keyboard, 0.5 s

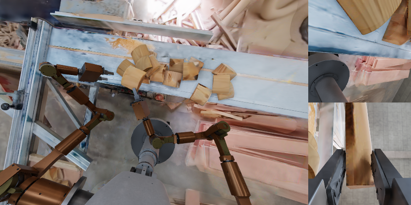R -150 562 73, -35 -4 94, -2 -100 -5, 18. L -355 660 183, 62 79 5, 77 -61 20, 84. Base. Head 12 46. Camera 762, -8 100 2, 100 8 0

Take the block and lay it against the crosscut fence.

R> x15 L> d71 r51 s4 e14 l32 x1
